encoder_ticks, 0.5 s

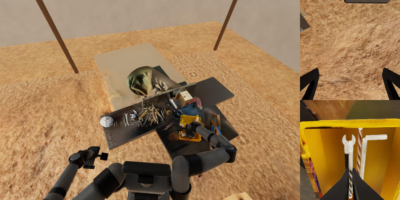R joints -63 61 -81 -94 5 26 -53, 400 -318 22, -2 0 -100, 99 -10 -2, 4. L joints -93 132 -110 -133 -20 -3 -64, 125 370 140, 1 0 -100, -100 0 -1, 89. Camera -117 -14 1102, 64 3 -77, 6 -100 1
1334,2746,1124,980,2106,2343,1444,4,986,3544,793,529,1819,2013,1316,89

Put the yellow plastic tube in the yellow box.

1336,2745,1126,982,2102,2335,1454,16,986,3544,793,529,1819,2013,1316,89
